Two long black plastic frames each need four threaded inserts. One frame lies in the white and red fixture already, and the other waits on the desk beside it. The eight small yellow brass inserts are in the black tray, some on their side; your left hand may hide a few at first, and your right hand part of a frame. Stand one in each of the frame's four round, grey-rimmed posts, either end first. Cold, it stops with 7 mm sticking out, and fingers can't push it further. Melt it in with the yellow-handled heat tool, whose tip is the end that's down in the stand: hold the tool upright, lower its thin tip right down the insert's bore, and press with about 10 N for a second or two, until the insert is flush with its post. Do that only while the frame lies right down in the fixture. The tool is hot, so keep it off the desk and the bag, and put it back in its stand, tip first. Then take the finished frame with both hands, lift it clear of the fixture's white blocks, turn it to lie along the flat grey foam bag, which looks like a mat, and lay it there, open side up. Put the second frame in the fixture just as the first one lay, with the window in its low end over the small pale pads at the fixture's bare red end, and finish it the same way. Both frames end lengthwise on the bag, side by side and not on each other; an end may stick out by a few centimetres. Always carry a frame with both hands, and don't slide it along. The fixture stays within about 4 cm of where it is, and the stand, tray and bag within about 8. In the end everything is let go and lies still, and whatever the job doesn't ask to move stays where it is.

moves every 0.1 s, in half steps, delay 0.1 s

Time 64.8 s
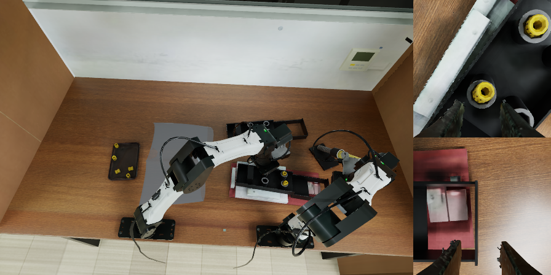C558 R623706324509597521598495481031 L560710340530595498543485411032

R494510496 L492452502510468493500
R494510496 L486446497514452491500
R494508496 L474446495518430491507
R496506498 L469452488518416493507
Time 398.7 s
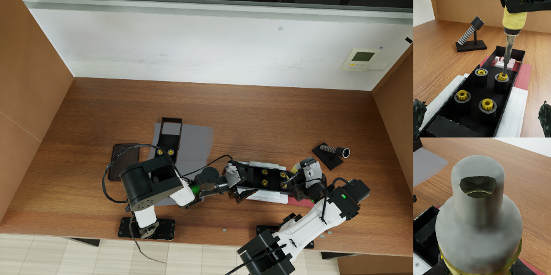C558 R574683330465546582590494542026 L545698327596512526526500403093

R506504506496500506490
R506506506496500508490
R508508508495500510490
R508508508495500510490
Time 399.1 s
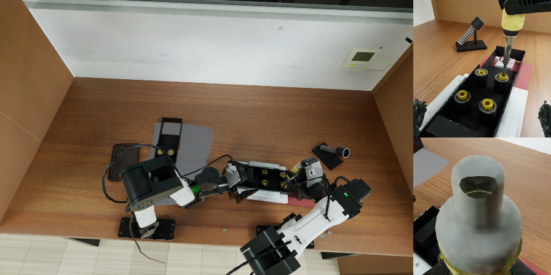C558 R575684331464546581590496543026 L545698327596512526526500403093

R508508508495500510490
R506506506496500508490
R502502504498500506490
hold
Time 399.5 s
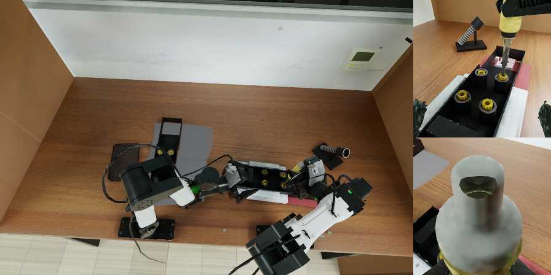C558 R577685332462546580590501543026 L545698327596512526526500403093

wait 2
R498506500
R498510500498500504490
R496514500
R496514500498500506490
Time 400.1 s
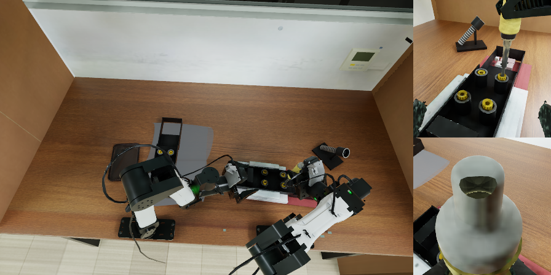C558 R577686332462546580590501543026 L545698327596512526526500403093

R496514500498500506490
R496514500
R496516500
R496516500
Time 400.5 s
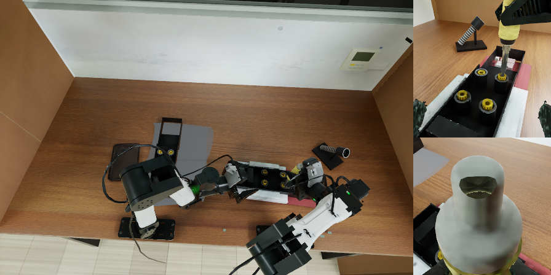C558 R577688332461546580590501543026 L545698327596512526526500403093

R498516500
R498522498
R498526498
R496528496
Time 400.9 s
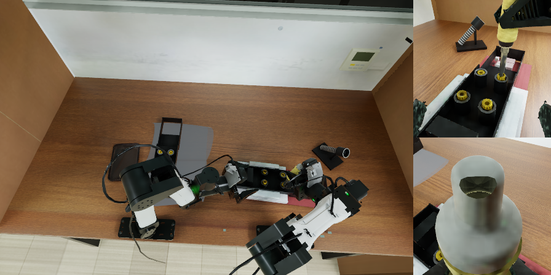C558 R577689332461544581590501543026 L545698327596512526526500403093

R498528496494500502490
R498532494492500500490
R500534494490502501490
R502534494490502499490
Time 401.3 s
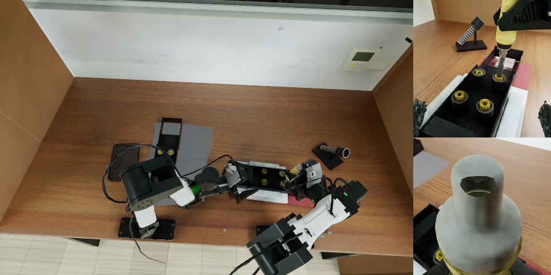C558 R576689332461542582590501543026 L545698327596512526526500403094

R502534492488502499490
R500532492488500499490
R500532492488500499490
R500532492488500499490
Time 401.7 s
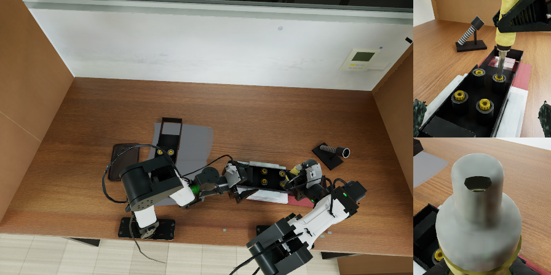C558 R577690332461542582590501543026 L545698327596512526526500403094

R500532492488500499490
R502530492488500499490
R502530492488502497490
R502528492490502497490
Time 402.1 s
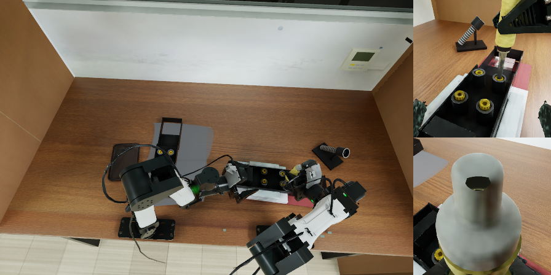C558 R577691332461542582590501543026 L545698327596512526526500403094

R500528492490502499490
R500530492488500499490
R500530492488500499490
R502530492488502497490
R502530492488502497490
R502530492488502497490
R502530492488502497490
R502532492488502497490
